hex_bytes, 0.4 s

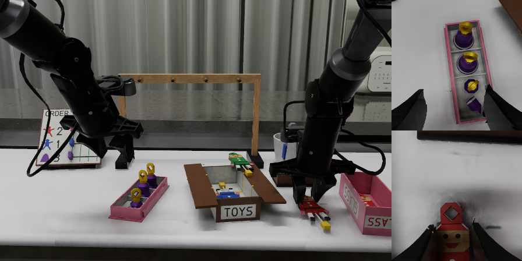R 215 304 656, -1 95 31, 100 -1 7, 30. L -149 208 638, 21 85 49, 92 0 -39, 50. Camera 323, 0 25 97, 100 0 0

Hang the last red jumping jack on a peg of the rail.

9237C04F68179B67D2CEC8008008008008008007F1
